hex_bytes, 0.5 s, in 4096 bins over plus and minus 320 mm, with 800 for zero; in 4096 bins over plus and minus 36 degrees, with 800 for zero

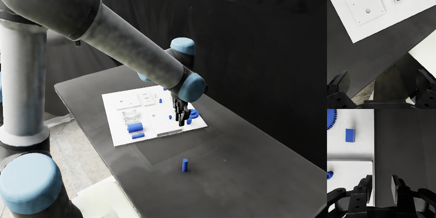R 62 575 753, 0 100 0, 31 0 -95, 27. L -311 345 949, 0 100 -1, -10 -1 -99, 85. Camera 660, 0 57 82, 100 0 0

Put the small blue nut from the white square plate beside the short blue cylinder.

7DC696858800800800AF3800800800800800800000
